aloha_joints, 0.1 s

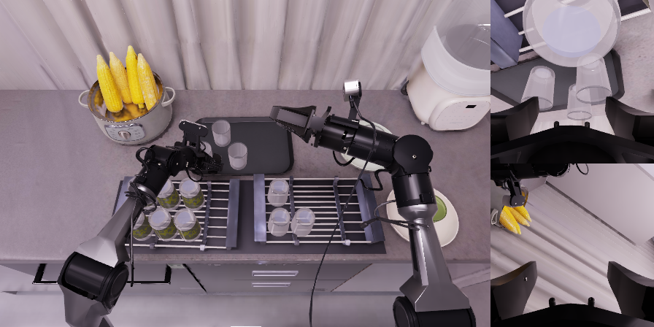R joints 3 92 -102 83 64 -16, 371 -74 419, 40 92 -2, -50 24 83, 82. L joints -20 110 -97 -4 47 3, 474 114 121, 54 -24 -80, 38 92 -2, 85. Camera 10 -11 859, 51 1 -86, -1 -100 -1
[-0.352, 1.914, -1.700, -0.066, 0.825, 0.058, 1.00, 0.060, 1.610, -1.785, 1.443, 1.117, -0.283, 0.95]

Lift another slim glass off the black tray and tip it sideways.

[-0.332, 1.920, -1.685, -0.024, 0.787, 0.024, 0.99, 0.059, 1.612, -1.785, 1.442, 1.112, -0.287, 0.97]
